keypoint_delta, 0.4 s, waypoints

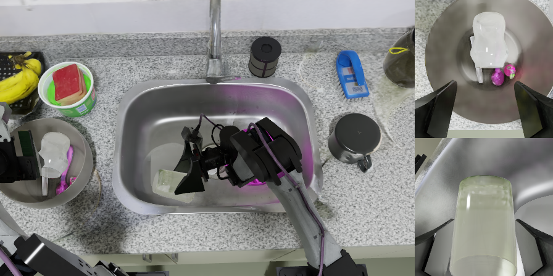R -87 930 281, -95 3 -31, -22 63 74, 77. L -407 704 259, -1 76 65, 100 -1 2, 76. Camera 1024, 0 91 41, 100 0 0

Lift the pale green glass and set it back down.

R501496503490535530510481471 L500500500505500500496501500
